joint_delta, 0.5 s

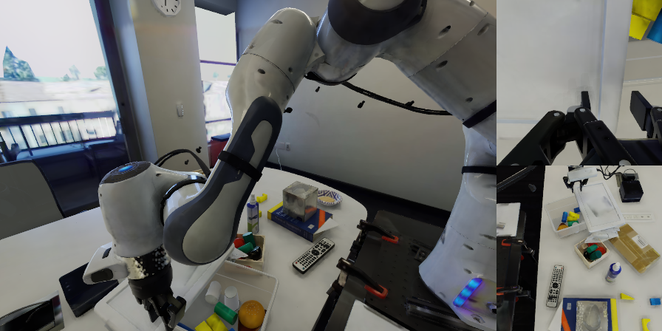R joints 16 50 27 -103 -36 144 -39, 474 431 138, 1 0 -100, -98 -20 -1, 45. Camera 148 523 591, 60 -71 -36, -77 -64 -2

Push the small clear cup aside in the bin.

R436343507295544563693539
